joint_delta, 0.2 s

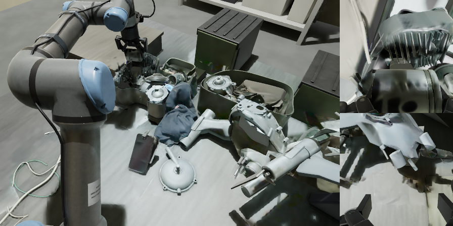R joints -71 -55 -112 -76 83 14, 379 -386 412, 47 2 -88, 4 -100 0, 88. L joints -56 -131 -52 -81 89 5, 737 662 214, 9 3 -100, 47 -88 1, 71. Camera 136 0 822, 52 39 -76, 60 -80 1

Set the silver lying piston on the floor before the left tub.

L500503500500500500459
